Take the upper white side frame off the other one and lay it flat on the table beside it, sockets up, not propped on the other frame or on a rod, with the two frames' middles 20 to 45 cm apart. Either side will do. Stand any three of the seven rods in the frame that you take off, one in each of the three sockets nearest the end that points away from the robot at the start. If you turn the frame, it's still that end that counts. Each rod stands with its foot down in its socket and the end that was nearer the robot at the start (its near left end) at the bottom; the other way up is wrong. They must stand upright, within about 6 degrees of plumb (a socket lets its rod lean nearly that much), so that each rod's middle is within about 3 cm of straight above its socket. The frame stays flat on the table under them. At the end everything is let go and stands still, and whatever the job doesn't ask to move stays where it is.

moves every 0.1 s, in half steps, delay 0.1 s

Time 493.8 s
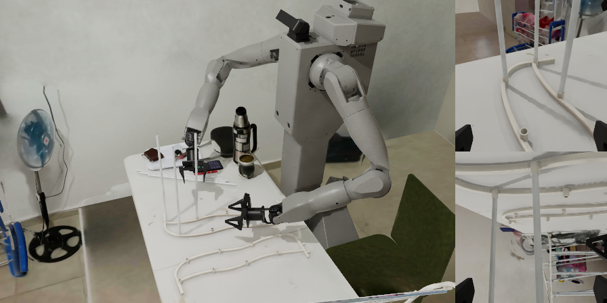C535 R461816646508557418600500510089e490739782 L498827603403515517517500599089e649771589

done
